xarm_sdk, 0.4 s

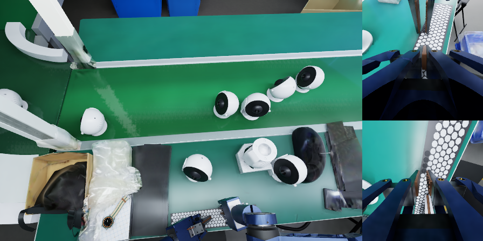R 325 -162 24, 0 2 -100, -97 -26 0, 13. L 298 -102 20, 24 -66 -71, -94 -35 0, 0. Camera 367 1 780, 40 -2 -92, -3 -100 1
right.set_servo_cartesian([325.2, -162.5, 23.6, -179.8, 1.2, -75.0])
right.set_gripper_position(145)
left.set_servo_cartesian([298.0, -102.2, 19.8, 179.9, -45.0, -69.6])
left.set_gripper_position(0)

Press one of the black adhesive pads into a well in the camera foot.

right.set_servo_cartesian([325.2, -162.7, 20.5, -179.9, 1.1, -74.8])
right.set_gripper_position(152)
left.set_servo_cartesian([298.0, -102.3, 19.7, 179.8, -45.0, -69.5])
